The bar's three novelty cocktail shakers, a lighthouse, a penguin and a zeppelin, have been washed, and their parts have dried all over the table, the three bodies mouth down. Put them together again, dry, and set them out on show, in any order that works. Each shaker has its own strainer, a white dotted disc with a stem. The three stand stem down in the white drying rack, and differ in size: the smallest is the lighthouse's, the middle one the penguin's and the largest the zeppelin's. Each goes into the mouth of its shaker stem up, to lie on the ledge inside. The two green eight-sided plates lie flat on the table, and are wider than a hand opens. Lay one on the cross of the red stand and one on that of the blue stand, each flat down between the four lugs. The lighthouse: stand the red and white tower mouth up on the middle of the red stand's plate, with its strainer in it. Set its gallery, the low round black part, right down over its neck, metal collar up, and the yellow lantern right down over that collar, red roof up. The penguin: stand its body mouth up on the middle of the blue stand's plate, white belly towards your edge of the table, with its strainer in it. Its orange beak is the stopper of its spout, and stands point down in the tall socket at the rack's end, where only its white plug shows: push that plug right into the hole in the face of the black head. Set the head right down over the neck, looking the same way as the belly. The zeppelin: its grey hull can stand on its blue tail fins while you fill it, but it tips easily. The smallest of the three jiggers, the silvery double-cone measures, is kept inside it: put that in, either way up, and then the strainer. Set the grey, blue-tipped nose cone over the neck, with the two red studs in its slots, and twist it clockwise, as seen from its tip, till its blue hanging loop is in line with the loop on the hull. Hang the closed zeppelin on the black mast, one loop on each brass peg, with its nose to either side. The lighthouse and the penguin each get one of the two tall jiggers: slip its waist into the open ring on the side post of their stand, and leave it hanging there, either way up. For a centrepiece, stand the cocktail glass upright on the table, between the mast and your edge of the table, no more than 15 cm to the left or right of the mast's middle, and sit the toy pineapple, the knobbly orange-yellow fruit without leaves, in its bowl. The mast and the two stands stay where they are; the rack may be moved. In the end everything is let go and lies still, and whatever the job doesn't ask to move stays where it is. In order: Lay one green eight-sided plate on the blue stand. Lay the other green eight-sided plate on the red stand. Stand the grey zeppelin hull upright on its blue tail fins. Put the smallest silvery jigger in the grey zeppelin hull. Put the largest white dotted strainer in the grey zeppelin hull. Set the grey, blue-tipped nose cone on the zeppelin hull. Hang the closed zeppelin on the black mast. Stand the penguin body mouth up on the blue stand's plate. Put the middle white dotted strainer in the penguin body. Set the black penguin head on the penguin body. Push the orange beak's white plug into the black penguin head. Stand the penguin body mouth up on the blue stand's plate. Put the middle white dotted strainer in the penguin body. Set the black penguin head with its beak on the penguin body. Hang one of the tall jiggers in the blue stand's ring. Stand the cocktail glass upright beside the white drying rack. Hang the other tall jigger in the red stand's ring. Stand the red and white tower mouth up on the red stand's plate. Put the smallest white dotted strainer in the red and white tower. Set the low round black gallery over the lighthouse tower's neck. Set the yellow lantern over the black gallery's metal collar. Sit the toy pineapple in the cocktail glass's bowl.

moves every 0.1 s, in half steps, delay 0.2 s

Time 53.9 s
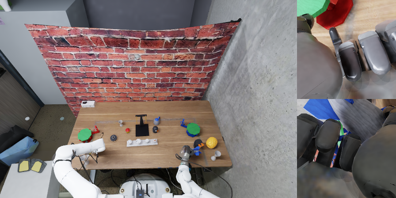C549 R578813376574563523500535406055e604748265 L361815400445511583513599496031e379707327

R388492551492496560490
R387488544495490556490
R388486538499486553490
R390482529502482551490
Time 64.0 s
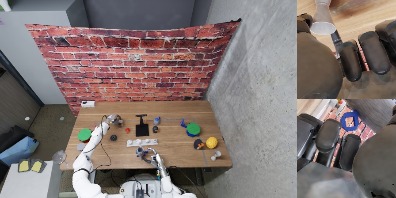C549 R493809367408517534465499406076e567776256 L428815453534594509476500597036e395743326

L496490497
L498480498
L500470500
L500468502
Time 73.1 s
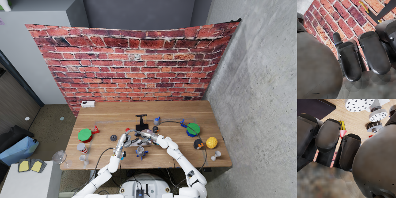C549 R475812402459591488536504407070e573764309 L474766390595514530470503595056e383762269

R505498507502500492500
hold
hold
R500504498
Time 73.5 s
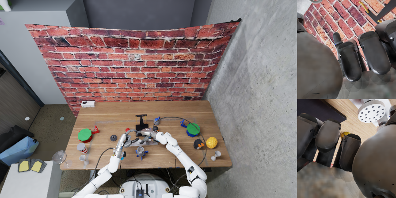C549 R477812404469594487538500408070e573761313 L474766390595514530470503595056e383762269

R500504498
hold
hold
hold
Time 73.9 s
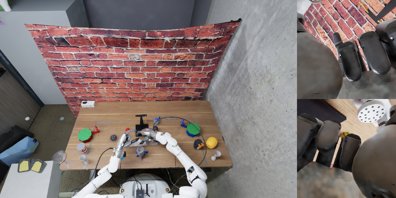C549 R478813404469594487538500408070e573761313 L474766390595514530470503595056e383762269

R495516497
R489532496500498502500
R487534493
R491528494
R492514498
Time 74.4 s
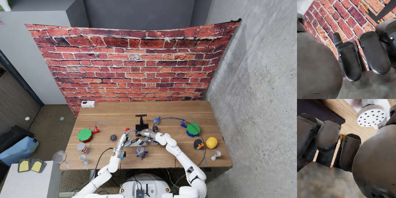C549 R476818403469594487539500408070e572762313 L474766390595514530470503595056e383762269

R494512499
R496506499500500500460
R498502500500500500460
R498498500500500500461
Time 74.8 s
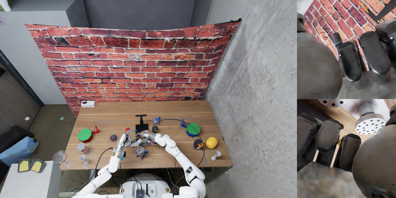C549 R475820403469594487539500408043e571762313 L474766390595514530470503595057e383762269

R498498500500500500462
R498498500500500500462
R498500500500500500462
R498492500
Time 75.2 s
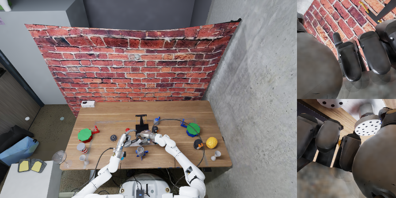C549 R475820402469594487539500408042e571762313 L474766390595514530470503595057e383762269

R498484500
R500468502
R500456502
R499452504
R499452504
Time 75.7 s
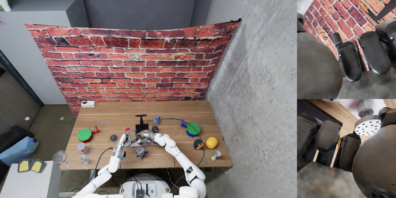C549 R475816402470594486539499408042e572762313 L474766390595514530470503595057e383762269

R499468504
R501482504
R504494503
R502496502
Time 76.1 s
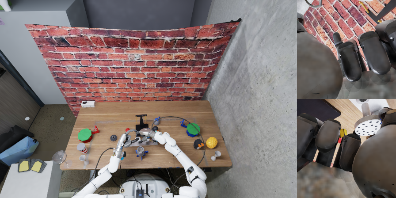C549 R475810402469594487539500408042e573761313 L474766390595514530470503595057e383762269

R502498502
R502496502
hold
hold
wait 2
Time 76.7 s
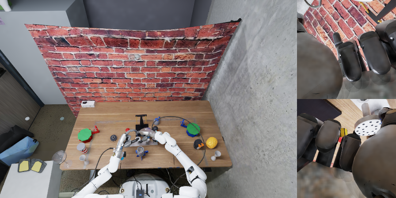C549 R475809402469594487539500408042e574760314 L474766390595514530470503595057e383762269

R496496499502498502490e509490506
R491492496e528466522
R497500493e542446533
R507508493501500496490e535452528
R509510496e518474514
R501504496
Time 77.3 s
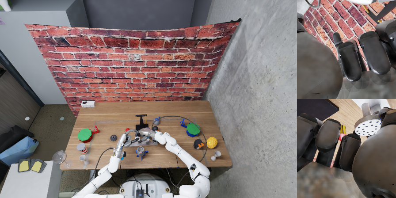C549 R475809402467594487538501408042e578755317 L474766390595514530470503595057e383762269

hold
hold
hold
hold
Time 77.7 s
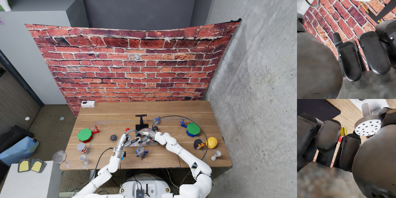C549 R475809401468594487539501408042e580752318 L474766390595514530470503595057e383762269

R497486493488504510490
R495472487476508518490
R496450479461510531490
R492432468450512543490
R504428462448512546490
R514432452445510548490
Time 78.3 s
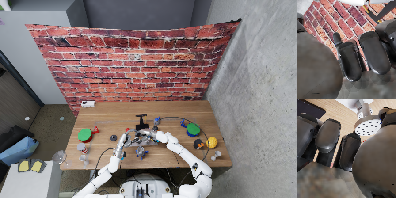C549 R472799396447578466535483408042e582753315 L474766390595514530470503595057e383762269

R526440452449510551490
R534446456452512554490
R538458473454516554490
R540466486454520554490
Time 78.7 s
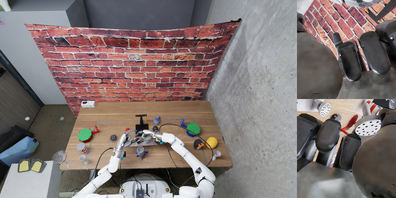C549 R476783387422536448539464416042e585757307 L474766390595514530470503595057e383762269

R536472505455526552490
R531476517457530550490
R530482524457532550490
R529484526455530552490
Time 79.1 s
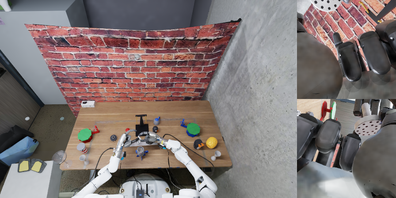C549 R483775388409487460541453422042e584764295 L474766390595514530470503595057e383762269

R536490512454526554490
R546492497454524554490
R544502486463518541490
R537504479473512531490
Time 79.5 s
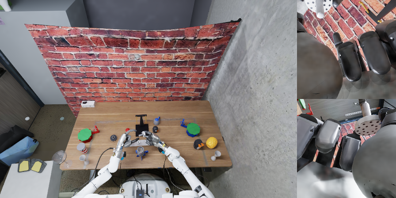C549 R491771392418444490546446430042e580770283 L474766390595514530470503595057e383762269

R523502486486506518490 L526494493500500500478
R507504493 L554490486500502500478
L544488486500502498493
L513494495
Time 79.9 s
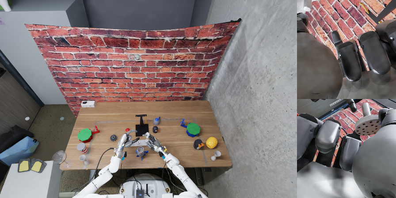C549 R495772390426432501551444434042e579772275 L479766389595514529470503595036e384763269

hold
hold
hold
hold
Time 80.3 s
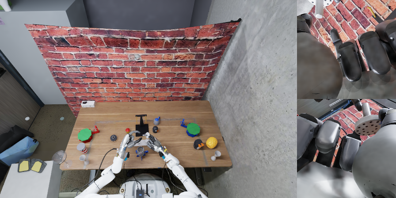C549 R495772390427432501551444434042e579772274 L481765388595513529470503595036e386764270

hold
L513502505498500502500
L523504507497502504500
L528498504
L518498502
L514500503
L513500505
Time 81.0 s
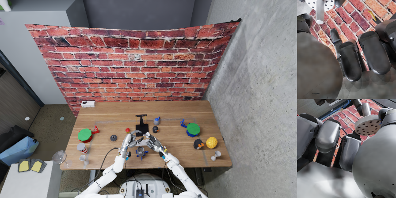C549 R495772390427432501551444434042e579772274 L484765389595515528471503596036e387766271

L515502505
L515504505
L513504505
L511504504
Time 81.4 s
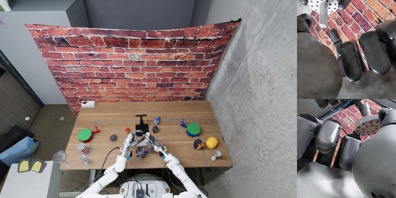C549 R495772390427432501551444434042e579772274 L487765389595515528471503596036e389767272

L507502504500500502464
L502502502500500502464
L502498500500500500493
L502498500500500500493
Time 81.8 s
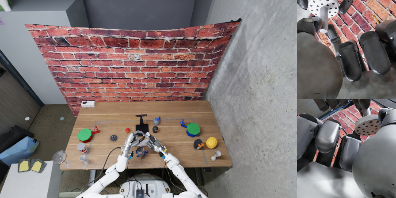C549 R495772390427432501551444434042e579772274 L488766390595516528471503596011e390768273

L500498500500500500493
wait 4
R500500500500500500526
R500500500500500500526
R500500500500500500519
hold
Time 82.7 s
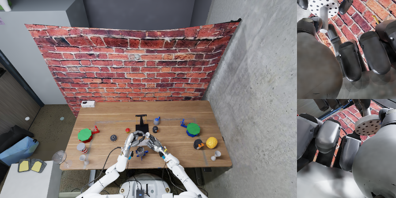C549 R495772390427432501551444434059e579772274 L489766390595516528471503596011e390768273

hold
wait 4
R509504504
R519508508
R534514515 L506508499502510511493
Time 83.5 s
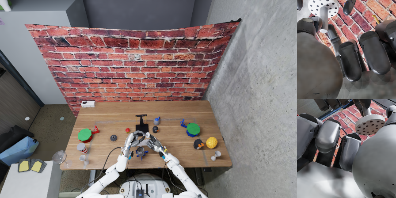C549 R496772390427432501551445434061e579772275 L489766390595516528471503596011e389767274

R545516521 L511514498502520519493
R550520525 L507522495503530533493
R550520525 L504526491503538544493
R546518546500506492500 L495524487506542548493
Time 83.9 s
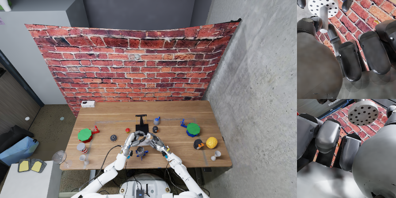C549 R504775393427432501551445434061e580771277 L491769388595528515484500599011e385763278

R544514566497512485500 L487522483506542548493
R535504566497514485500 L478524479506542550493
R527500559499512485500 L475524474506542550493
R512500531500506492500 L465524472504540550493
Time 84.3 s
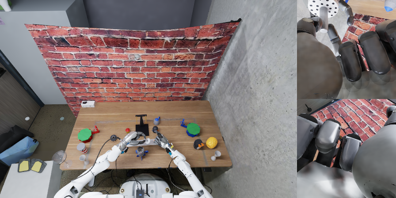C549 R512778403423437507542440432061e581770281 L490775383579559488517497598011e376751288

R504498511 L458526467504538550493
L459524473504530540493
L466524479502522529493
L479516492499510516493
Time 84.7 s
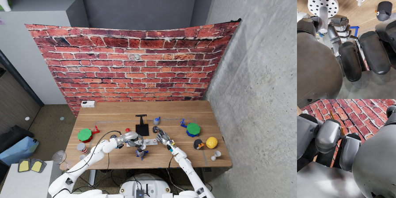C549 R514778407421440510539439431061e582769283 L482780376550582472543505590011e372741295

L494506501
hold
hold
hold
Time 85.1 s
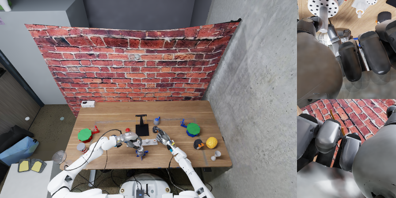C549 R514778407421440510538439431061e582769283 L480782375543585469547508588011e371739297

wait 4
L500508498
L498516498502502498493
L499516496
L500516498
L500508502
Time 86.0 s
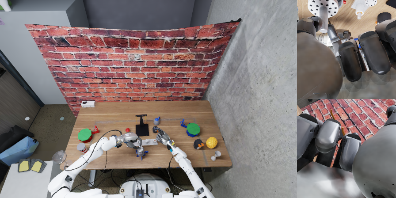C549 R514778407421440510538438431061e582769283 L479784374543585470547508588011e371740297

L497504504502500502493
L497502505
L497500504
L500502498507500506493
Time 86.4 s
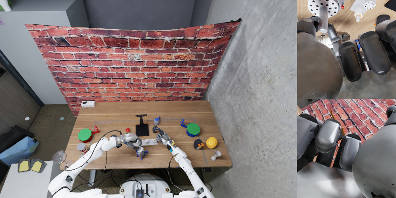C549 R514778407421440510538438431061e582769283 L479786375542586470547507588011e372740297

L503506496514500511493
L506504491516500511493
L506502491514500511493
L504502491511500508493
